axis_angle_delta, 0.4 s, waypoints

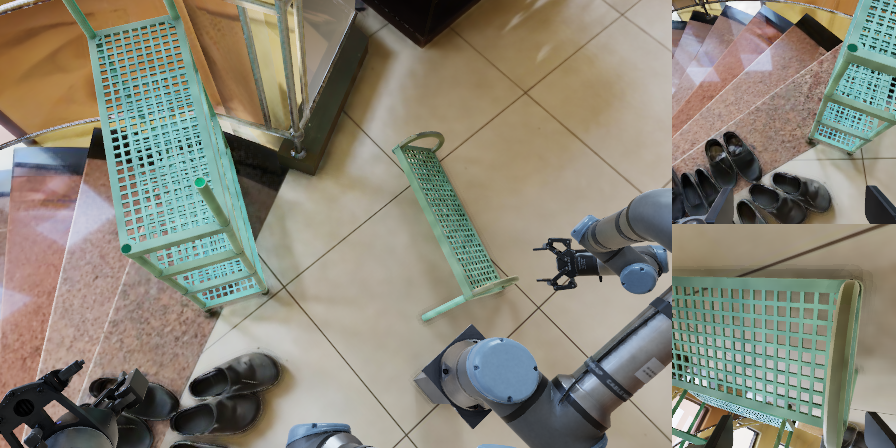R 63 -653 205, 60 53 -59, -79 53 -32, 88. L 375 290 864, 49 0 -87, -2 -100 -1, 88. Camera 158 38 1580, 26 -22 -94, -65 -76 0

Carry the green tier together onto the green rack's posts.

right position: -3.5 2.2 -3.7; rotation: 0.43 -0.25 -0.86 9.3
